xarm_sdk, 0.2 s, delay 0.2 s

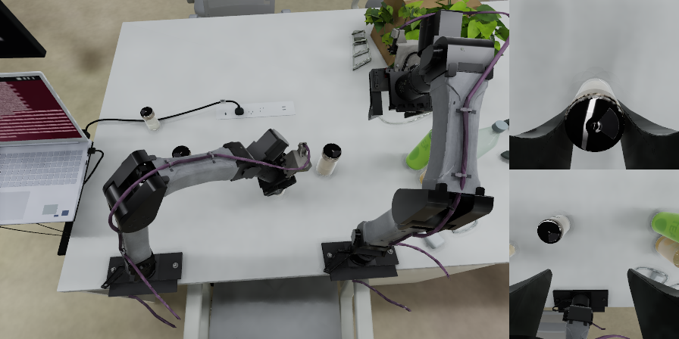R 275 -355 302, 46 0 -89, 0 -100 0, 87. L 209 -89 61, 8 -58 -81, -99 -16 2, 43. Camera -149 -9 853, 47 -1 -88, -6 -100 -2
right.set_servo_cartesian([274.8, -354.6, 302.0, 179.8, -27.2, 0.0])
right.set_gripper_position(850)
left.set_servo_cartesian([209.5, -89.4, 60.7, 178.9, -35.6, -79.9])
left.set_gripper_position(418)

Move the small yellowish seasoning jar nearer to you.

left.set_servo_cartesian([202.0, -145.1, 63.8, 178.9, -38.6, -94.2])
left.set_gripper_position(0)
